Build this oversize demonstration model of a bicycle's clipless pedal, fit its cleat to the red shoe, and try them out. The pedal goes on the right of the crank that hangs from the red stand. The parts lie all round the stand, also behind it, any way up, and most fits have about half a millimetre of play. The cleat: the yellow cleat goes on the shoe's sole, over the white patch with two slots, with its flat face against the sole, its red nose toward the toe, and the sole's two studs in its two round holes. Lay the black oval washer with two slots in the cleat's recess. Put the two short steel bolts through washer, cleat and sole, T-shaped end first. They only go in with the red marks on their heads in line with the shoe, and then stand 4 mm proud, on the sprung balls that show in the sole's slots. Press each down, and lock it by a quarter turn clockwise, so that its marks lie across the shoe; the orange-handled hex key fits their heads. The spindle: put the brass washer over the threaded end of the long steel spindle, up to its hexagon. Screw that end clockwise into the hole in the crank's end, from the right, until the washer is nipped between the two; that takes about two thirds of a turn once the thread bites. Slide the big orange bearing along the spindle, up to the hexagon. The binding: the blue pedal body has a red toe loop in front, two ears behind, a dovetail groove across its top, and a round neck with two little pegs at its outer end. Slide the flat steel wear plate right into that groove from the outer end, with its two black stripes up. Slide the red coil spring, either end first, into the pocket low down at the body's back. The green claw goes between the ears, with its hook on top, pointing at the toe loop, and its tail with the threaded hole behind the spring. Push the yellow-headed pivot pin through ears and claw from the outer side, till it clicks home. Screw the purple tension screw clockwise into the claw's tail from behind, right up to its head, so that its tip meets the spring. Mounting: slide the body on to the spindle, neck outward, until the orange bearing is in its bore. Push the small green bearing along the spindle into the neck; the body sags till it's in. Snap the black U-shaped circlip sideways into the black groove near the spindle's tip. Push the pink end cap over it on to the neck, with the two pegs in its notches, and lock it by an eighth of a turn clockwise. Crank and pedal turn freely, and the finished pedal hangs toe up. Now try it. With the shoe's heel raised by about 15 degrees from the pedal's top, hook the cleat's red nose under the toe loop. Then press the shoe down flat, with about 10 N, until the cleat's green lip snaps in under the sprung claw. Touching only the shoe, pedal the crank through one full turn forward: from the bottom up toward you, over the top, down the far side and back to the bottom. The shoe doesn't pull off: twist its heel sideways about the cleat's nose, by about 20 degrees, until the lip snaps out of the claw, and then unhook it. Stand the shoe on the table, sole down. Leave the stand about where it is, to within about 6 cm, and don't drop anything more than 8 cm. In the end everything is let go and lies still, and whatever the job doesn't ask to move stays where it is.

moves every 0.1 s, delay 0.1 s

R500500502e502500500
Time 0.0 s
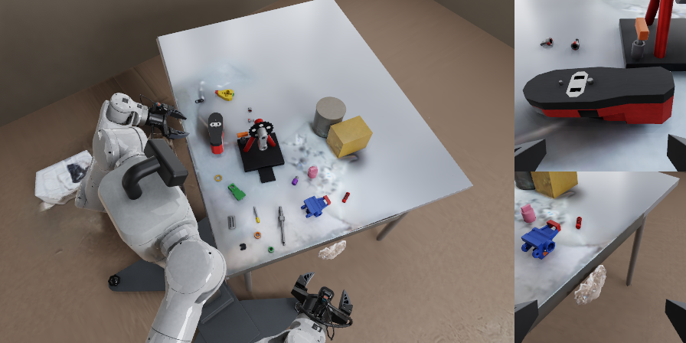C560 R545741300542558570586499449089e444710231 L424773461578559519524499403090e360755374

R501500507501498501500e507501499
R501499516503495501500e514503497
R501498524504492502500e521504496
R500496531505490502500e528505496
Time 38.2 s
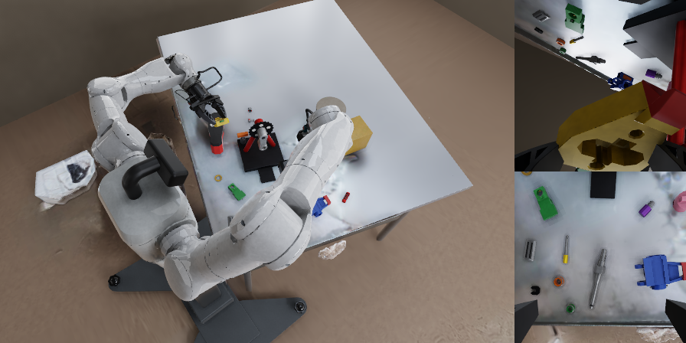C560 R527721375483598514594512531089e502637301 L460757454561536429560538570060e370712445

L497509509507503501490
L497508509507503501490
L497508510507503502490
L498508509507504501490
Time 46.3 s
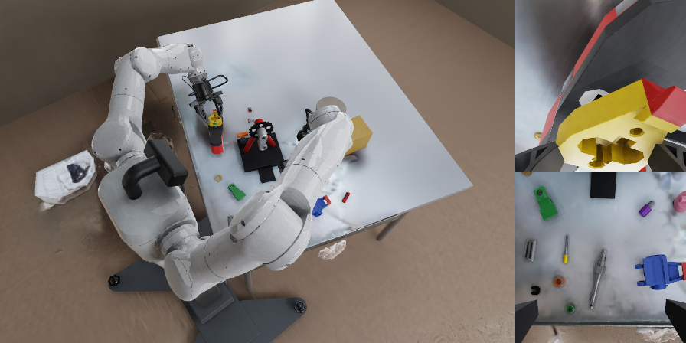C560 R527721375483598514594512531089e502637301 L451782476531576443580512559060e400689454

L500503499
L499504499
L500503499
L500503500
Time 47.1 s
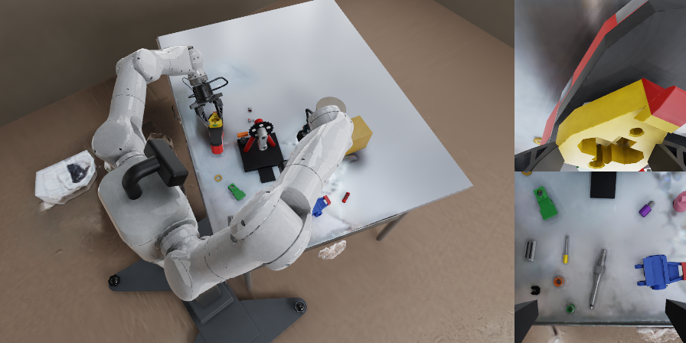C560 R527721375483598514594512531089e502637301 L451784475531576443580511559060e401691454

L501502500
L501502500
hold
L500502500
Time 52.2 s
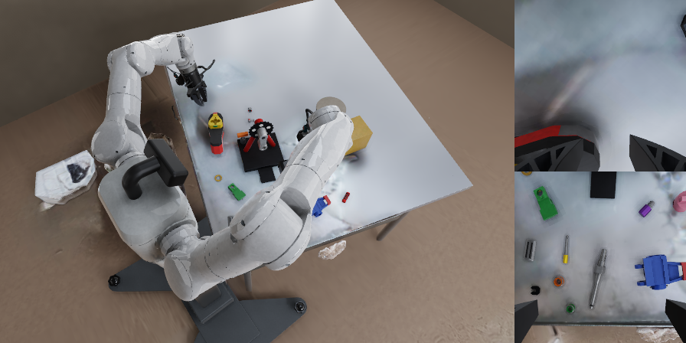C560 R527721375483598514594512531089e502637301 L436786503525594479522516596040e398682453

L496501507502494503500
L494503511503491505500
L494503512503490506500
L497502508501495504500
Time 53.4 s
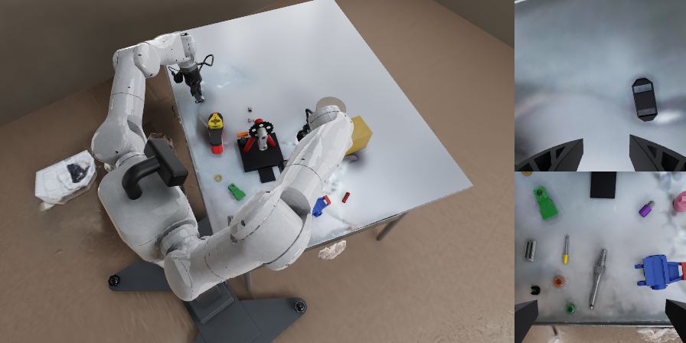C560 R527721375483598514594512531089e502637301 L430788515511599493488508599040e402683453

L497503506502495503500
L498502504501496502500
L499501503500497502500
L498501505501497502500
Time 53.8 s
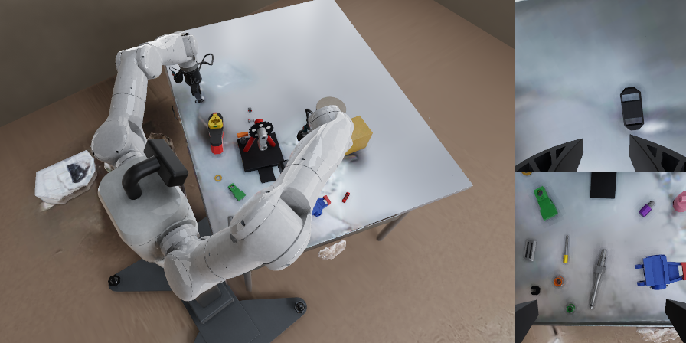C560 R527721375483598514594512531089e502637301 L429789517508600495481506598040e404685453

L498502504501497502500
L498502504501497502500
L499501503501497502500
L499501503501497501500
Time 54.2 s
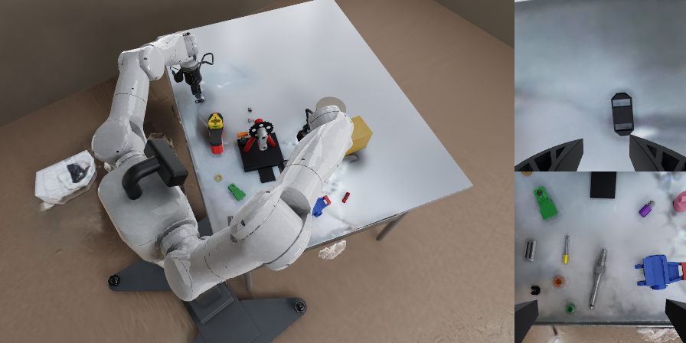C560 R527721375483598514594512531089e502637301 L428790518505600497477504597040e405686453

L499501503501497501500
L499501503501497501500
L499501503501498501500
L499501503500498501500
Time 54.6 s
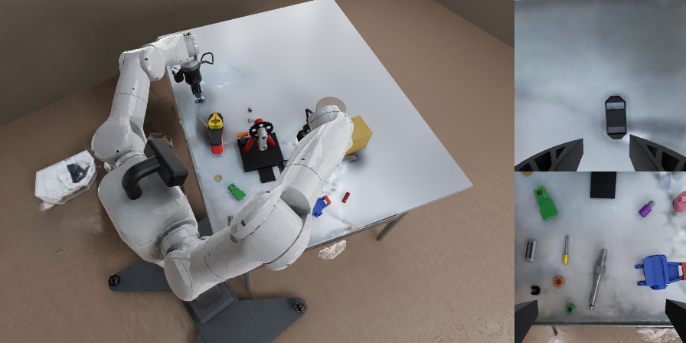C560 R527721375483598514594512531089e502637301 L427790520503600499473502596040e406686453

L499501503500498501500
L499502503501498502500
L499502503501497502500
L500501503501497501500
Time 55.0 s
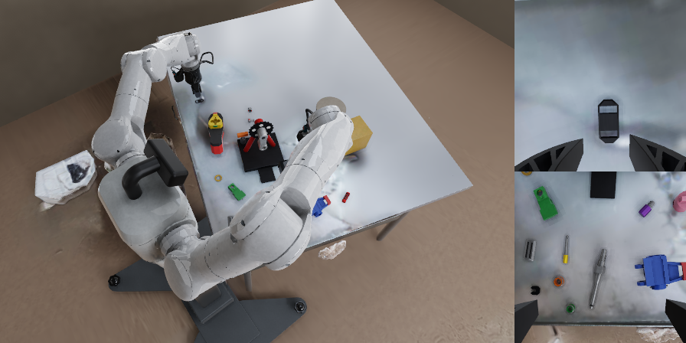C560 R527721375483598514594512531089e502637301 L426791521501600499469501595040e407687453

L499501502
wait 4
L500501500
L500503501
L500504500
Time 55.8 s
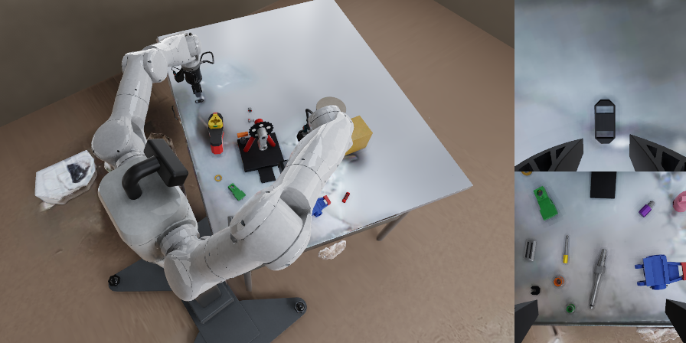C560 R527721375483598514594512531089e502637301 L426791522500600500468500595040e407688453

L500504499
L501504500
L501504500
L501503500
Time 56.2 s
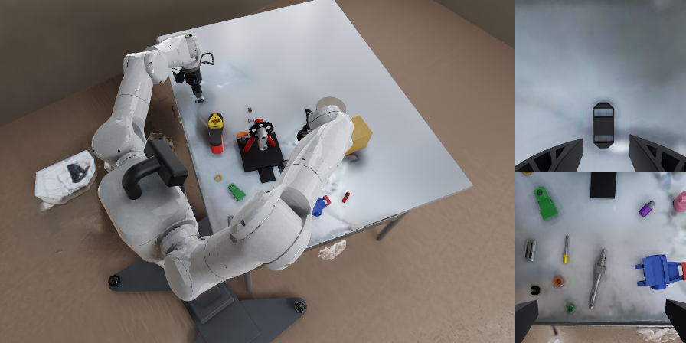C560 R527721375483598514594512531089e502637301 L426793522500600500467500594040e407689454

L501503500
L501503500
L501504499
L501504500
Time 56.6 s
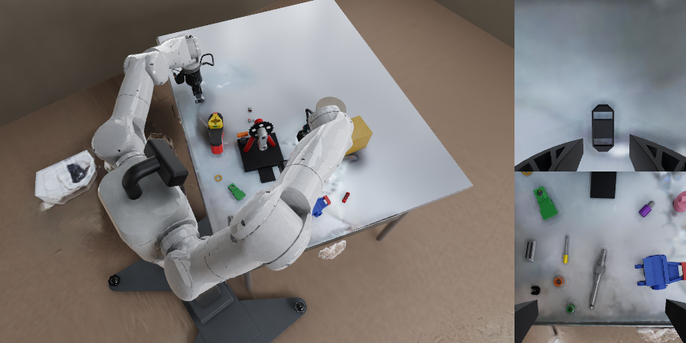C560 R527721375483598514594512531089e502637301 L426794522500600500467500594040e408691454

L501504500
L501504500
L502503499
L501503499
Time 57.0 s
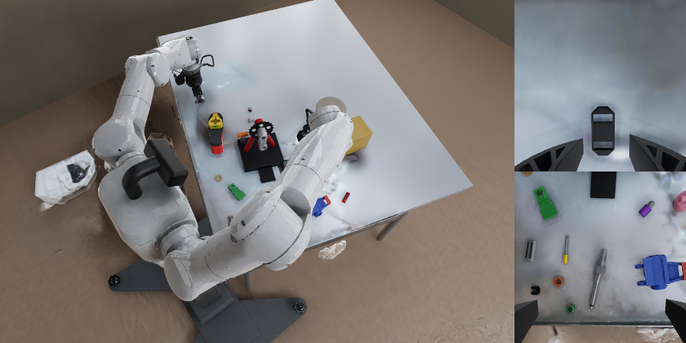C560 R527721375483598514594512531089e502637301 L426795522500600500467500594040e408692454

L501503500
L501504500
L501504500
L501504499
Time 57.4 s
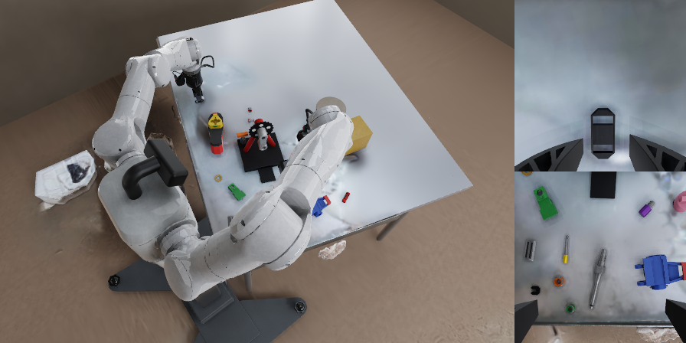C560 R527721375483598514594512531089e502637301 L426797522500600500467500594040e409693454

L501504499
L502503500
L501503500
L501504500
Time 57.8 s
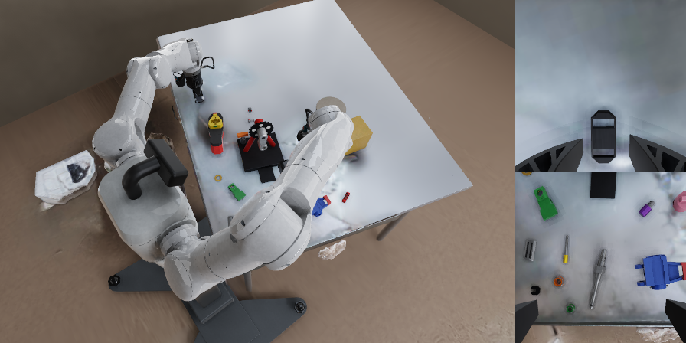C560 R527721375483598514594512531089e502637301 L426798522500600500467500594040e409694454

L501504500
L501504499
L501504499
L501504500
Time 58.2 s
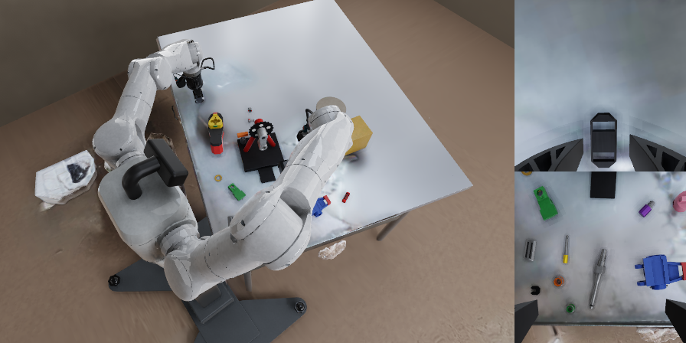C560 R527721375483598514594512531089e502637301 L426800522500600500467500594040e409696454

L501503500
L501502499
L502502500
L502502500
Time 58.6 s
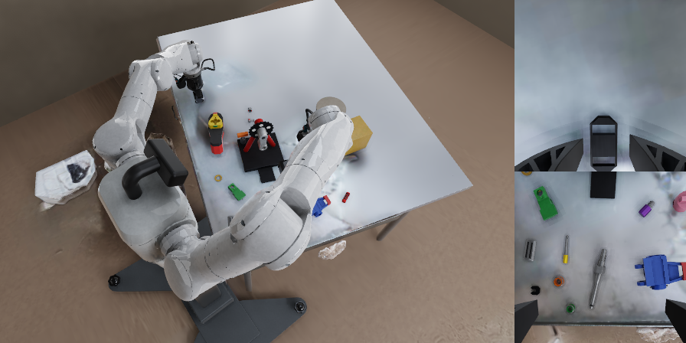C560 R527721375483598514594512531089e502637301 L426801522500600500467500594040e410697454

L501502499
hold
L501502500
L501502500
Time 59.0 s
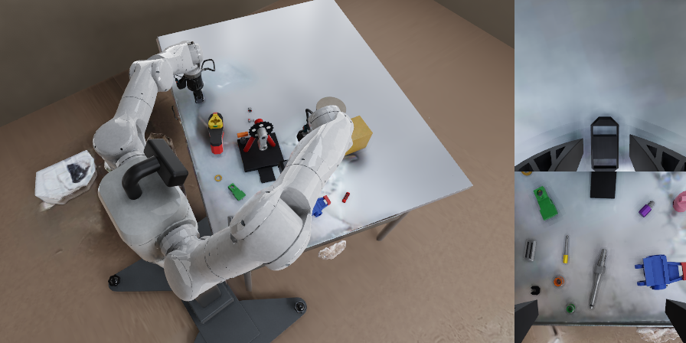C560 R527721375483598514594512531089e502637301 L426801522500600500467500594040e410697454

L501502499
L501502499
L501502500
L501502500
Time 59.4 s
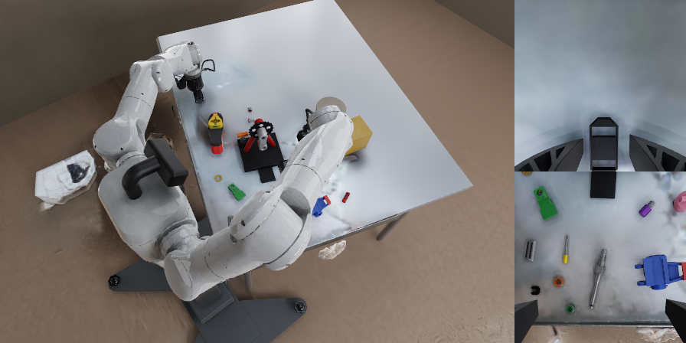C560 R527721375483598514594512531089e502637301 L426802522500600500467500594040e410698454

L500500500
hold
hold
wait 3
L500500500500500500460
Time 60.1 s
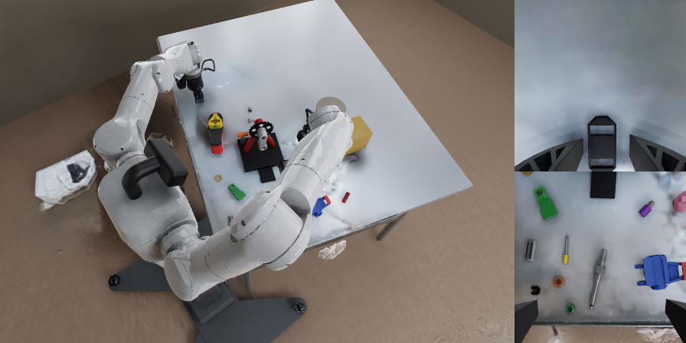C560 R527721375483598514594512531089e502637301 L426802522501600501467500594040e410698454

L500500500500500500460
L500500501500500500474
L500500501500500500483
L500500501501500500483
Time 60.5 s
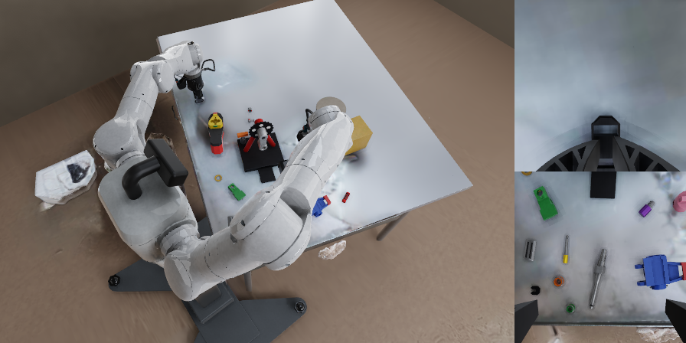C560 R527721375483598514594512531089e502637301 L426802522501600500467500595017e410698453

L500500500500500500483
hold
hold
hold
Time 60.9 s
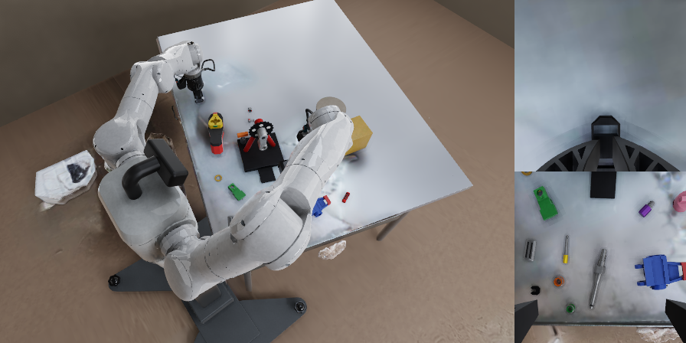C560 R527721375483598514594512531089e502637301 L426802522501600500467500594017e410698454

hold
L500495500
L500491500
L502478498
L504469494
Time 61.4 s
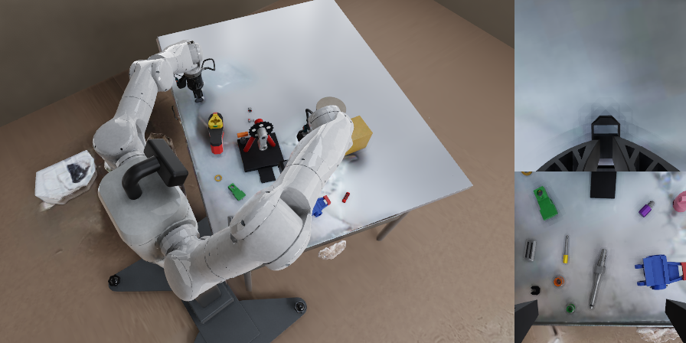C560 R527721375483598514594512531089e502637301 L427800522501600500468501595017e410697454

L510457489499502498490
L513452484498503498490
L517454477498503498490
L521459471497504497490
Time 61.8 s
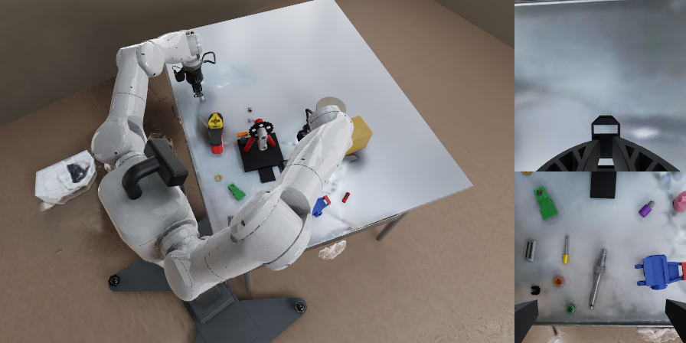C560 R527721375483598514594512531089e502637301 L429785515500600497470503596017e405680452

L517474478497504498490
L511487487499503499490
L507495488499502500490
L507495487498501499490
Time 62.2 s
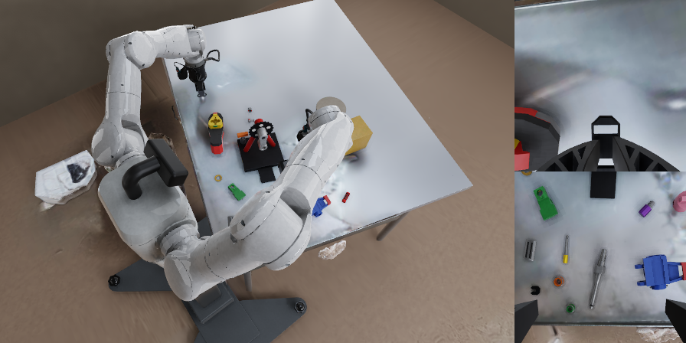C560 R527721375483598514594512531089e502637301 L435776506502600493475507597017e402670450

L507495488498501499490
L506496488499502500490
L507496488499502500490
L505496492
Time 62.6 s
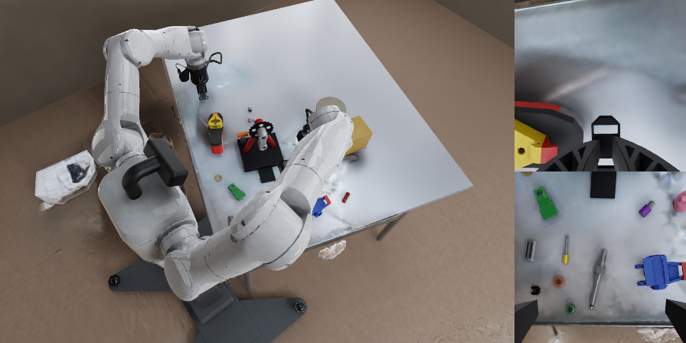C560 R527721375483598514594512531089e502637301 L438775501502600491478509597017e401668449

L505499493499501499490
L506500490
L507501487499502500490
L508500487498502499490
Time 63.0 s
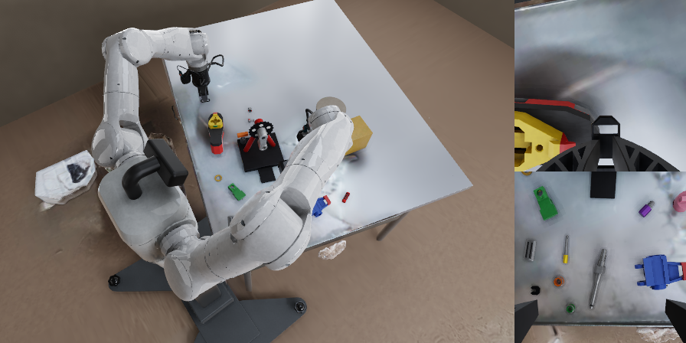C560 R527721375483598514594512531089e502637301 L440775497502599489480511597017e401667448

L508500487498502499490
L509500487
L509500487499502500490
L507500491
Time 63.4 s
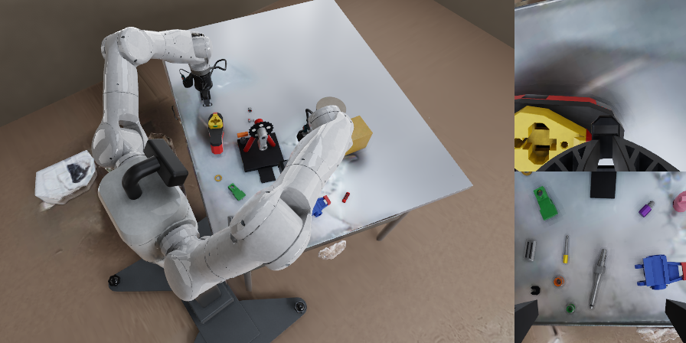C560 R527721375483598514594512531089e502637301 L442776492503599487482513597017e401666448

L506501492499501499490
L506502490498501499490
L506502490
L505503491499502500490
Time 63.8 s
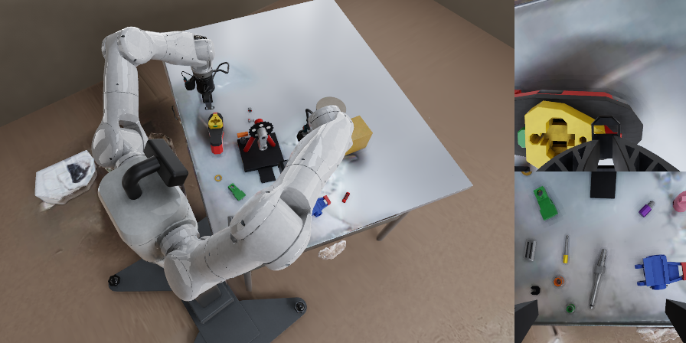C560 R527721375483598514594512531089e502637301 L445776488503599485484515598017e402665448

L505503491
L505503492
L504502493499501500490
L503502494e506498499
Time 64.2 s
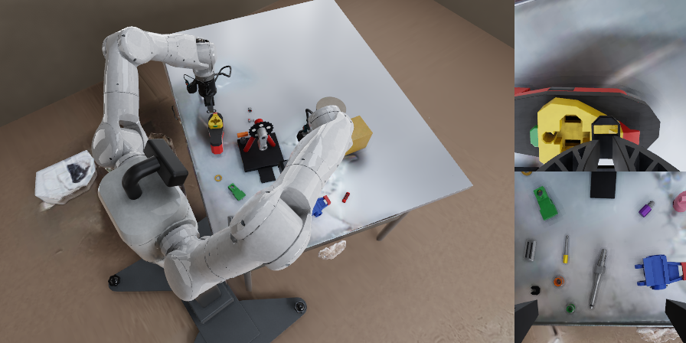C560 R527721375483598514594512531089e502637301 L447777485503599484486516598017e402665447

L503502495499501499490
L501502495
L501502495
L502501496499501500490
